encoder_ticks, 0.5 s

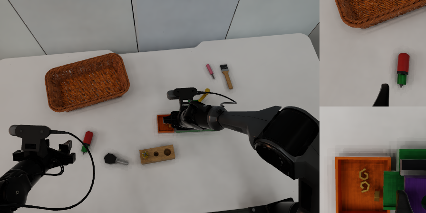R joints 32 127 -65 -21 24 60, 340 -85 51, 26 1 -97, -7 -100 -3, 40. L joints -7 64 -28 -11 24 18, 269 285 206, 60 -12 -79, -19 -98 1, 55. Camera 76 34 846, 38 -6 -92, -14 -99 0
2411,3491,1303,1814,2324,2730,40,1965,2777,1734,1918,2322,2252,55

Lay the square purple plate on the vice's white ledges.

2405,3502,1297,1822,2327,2720,0,1965,2777,1734,1918,2322,2252,56
